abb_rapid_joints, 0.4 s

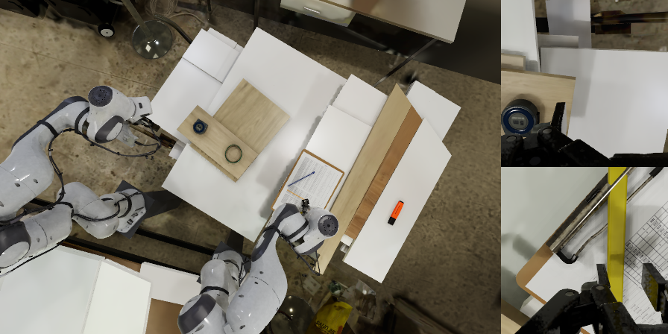R joints -37 -9 18 -145 3 136 21, 423 -451 185, 0 0 -100, 70 71 0, 34. L joints -11 -24 16 -148 8 125 -5, 399 338 249, 0 0 -100, -3 100 0, 88. Camera 412 -169 1309, 5 3 -100, 52 -85 0
T_ROB_R: MoveAbsJ [-37.4,-8.8,17.8,-144.6,3.2,136.0,20.7], vmax, fine, tool0;
T_ROB_R: g_MoveTo 33.7;
T_ROB_L: MoveAbsJ [-11.4,-23.9,16.4,-148.5,7.8,125.4,-4.6], vmax, fine, tool0;
T_ROB_L: g_MoveTo 87.8;

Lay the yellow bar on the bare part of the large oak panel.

T_ROB_R: MoveAbsJ [-37.5,-7.0,17.9,-144.7,2.5,137.9,21.0], vmax, fine, tool0;
T_ROB_R: g_MoveTo 33.2;
